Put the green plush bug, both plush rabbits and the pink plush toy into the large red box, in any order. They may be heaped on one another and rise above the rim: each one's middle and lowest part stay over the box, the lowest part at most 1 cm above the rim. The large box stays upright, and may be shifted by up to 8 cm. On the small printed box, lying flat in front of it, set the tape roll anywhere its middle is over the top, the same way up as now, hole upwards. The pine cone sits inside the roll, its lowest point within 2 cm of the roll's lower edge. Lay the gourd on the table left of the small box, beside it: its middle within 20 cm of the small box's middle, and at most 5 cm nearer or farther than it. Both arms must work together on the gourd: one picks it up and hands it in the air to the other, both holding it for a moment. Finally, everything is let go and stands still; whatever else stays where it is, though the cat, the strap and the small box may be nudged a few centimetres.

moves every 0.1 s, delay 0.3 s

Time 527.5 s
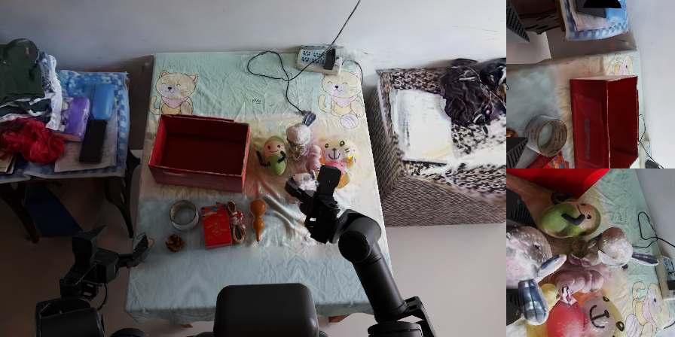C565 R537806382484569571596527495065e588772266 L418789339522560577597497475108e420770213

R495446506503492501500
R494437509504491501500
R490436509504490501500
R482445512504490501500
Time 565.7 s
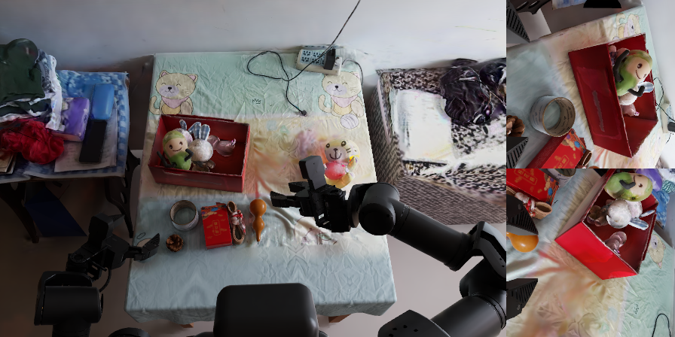C565 R520788366453575546583521551056e620728292 L431795346539569561584501445105e401764227

L521510513496516504500
L515508509497512503500
L509505507498508502500
L504503503499503501500
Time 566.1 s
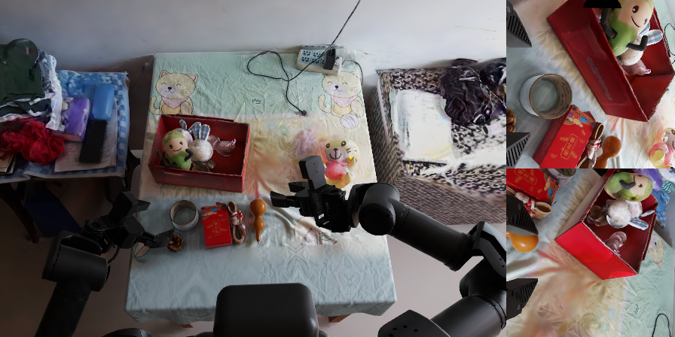C565 R520788366453575547583521551056e620728292 L442800351549576543565500424100e390758244

hold
hold
hold
hold
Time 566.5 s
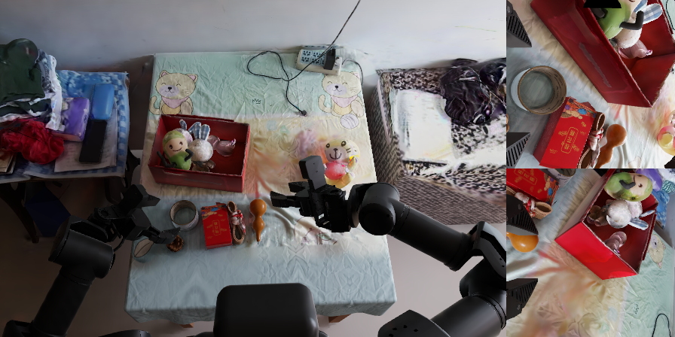C565 R520788366453575547583521551056e620728292 L444801353550578538560500420100e389756250

L505506503
L509513506
L513519509
L514522510
L515523510
L515522511
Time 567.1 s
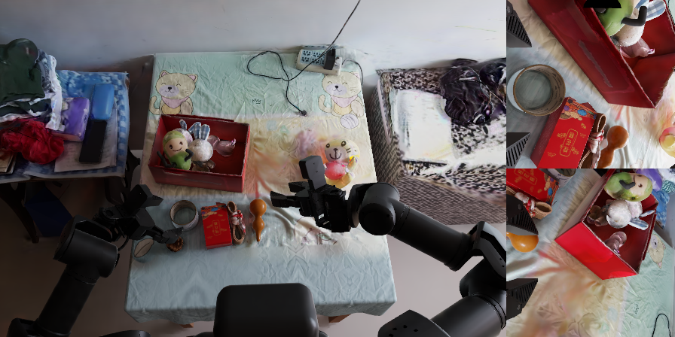C565 R520788366453575547583521551056e620728292 L448807355550578539561501420100e391759252

L511517509
L508512507
L503506504500500500494
L502502501500500500494
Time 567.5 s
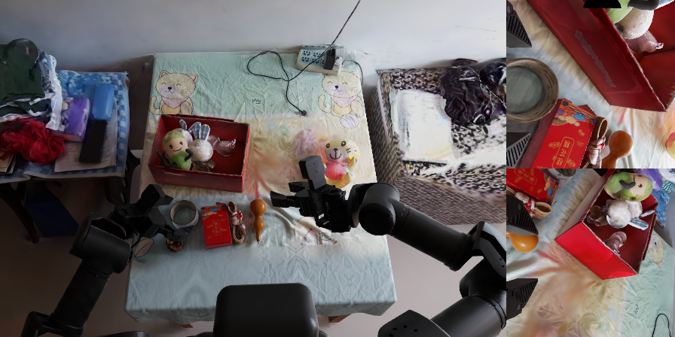C565 R520788366453575547583521551056e620728292 L453814359550578538560500420100e394762255

L500500501500500500488
L500500501500500500488
L500500500500500500488
L500501500500500500488
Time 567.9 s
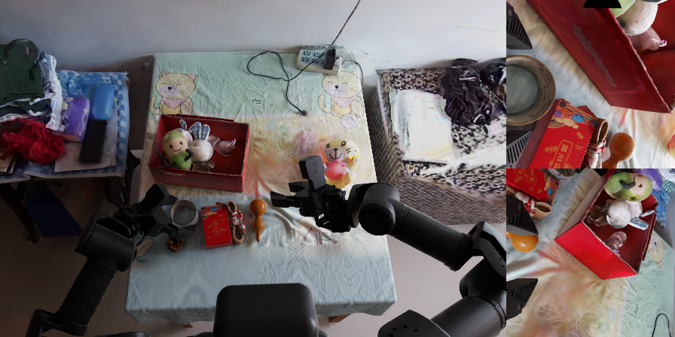C565 R520788366453575547583521551056e620728292 L453816360550578538560500420094e396763256

L500501500500500500488
L500500500500500500488
L500500500500500500488
L500501500500500500494
